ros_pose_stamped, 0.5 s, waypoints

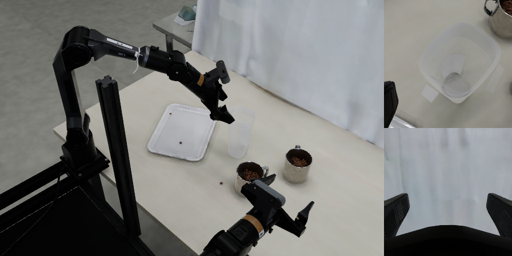R 190 -303 230, 100 -1 -9, 2 100 4, 100. L 347 25 200, 53 -40 -75, -62 -79 -1, 100. Camera -374 -539 967, 52 51 -68, 70 -71 0
right_pose: {position: {x: 0.1902, y: -0.3033, z: 0.2300}, orientation: {x: 0.020, y: 0.739, z: 0.010, w: 0.674}}
right_gripper: {position: 0.0998}
left_pose: {position: {x: 0.3473, y: 0.0253, z: 0.1997}, orientation: {x: 0.884, y: -0.306, z: 0.336, w: 0.112}}
left_gripper: {position: 0.0998}

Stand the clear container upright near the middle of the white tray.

left_pose: {position: {x: 0.3831, y: -0.0077, z: 0.1530}, orientation: {x: 0.884, y: -0.307, z: 0.333, w: 0.115}}
